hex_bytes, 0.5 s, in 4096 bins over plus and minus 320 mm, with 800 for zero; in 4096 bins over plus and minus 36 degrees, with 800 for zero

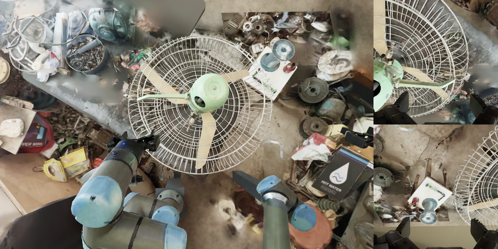R 580 578 42, 0 88 48, -100 0 1, 88. L -155 585 30, 0 89 46, -100 1 -3, 87. Camera 1006, 1 99 10, 100 -1 0

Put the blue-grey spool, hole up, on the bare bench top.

70F7C69DD8B48D4AAE001800800800800800800006
